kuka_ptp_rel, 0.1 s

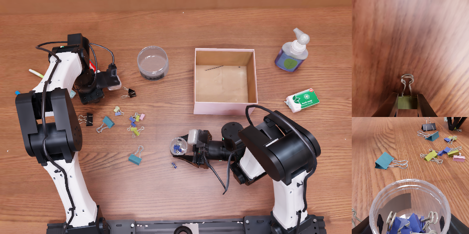R joints 29 121 20 74 -48 -20, 235 21 31, 17 94 -30, 98 -18 -1, 50. L joints 6 130 95 -58 -1 74, 414 292 13, -3 0 -100, -93 -37 3, 18. Camera 25 32 908, 33 0 -94, -3 -100 -1

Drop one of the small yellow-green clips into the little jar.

R: GRIP(44.5)
L: PTP_REL {A1 -0.12, A2 -1.19, A3 0.69, A4 -1.77, A5 -0.01, A6 -0.11}
L: GRIP(11.9)
